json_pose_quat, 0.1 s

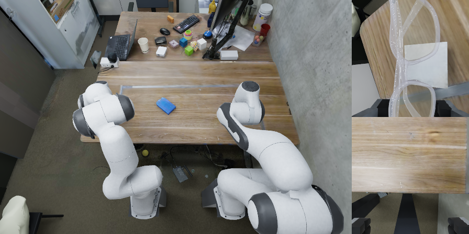R 329 -252 296, -2 -3 -100, 1 -100 3, 78. L 438 527 84, -37 12 -92, 83 -40 -39, 42. Camera -122 47 1192, 46 2 -89, 0 -100 -2
{"right": {"position": [0.329, -0.252, 0.296], "rotation": [0.015, 1.000, 0.005, -0.012], "gripper": 0.078}, "left": {"position": [0.438, 0.527, 0.084], "rotation": [0.153, -0.826, -0.526, 0.129], "gripper": 0.042}}

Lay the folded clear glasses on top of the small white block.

{"left": {"position": [0.440, 0.526, 0.068], "rotation": [0.157, -0.825, -0.528, 0.130], "gripper": 0.039}}
